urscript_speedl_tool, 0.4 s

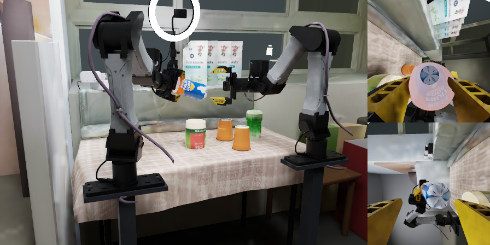R 117 121 1198, -100 1 7, 1 100 -1, 94. L -17 119 1152, 56 22 80, 27 -96 7, 63. Camera 353, 0 22 98, 100 0 0

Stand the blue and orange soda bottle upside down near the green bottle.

speedl(in_tool([-0.001, 0.001, -0.001, 0.00, 0.01, 0.00]), a=5) # right
rq_move(1) # right
speedl(in_tool([0.011, -0.021, -0.002, -0.32, 0.05, -0.29]), a=5) # left
rq_move(91) # left
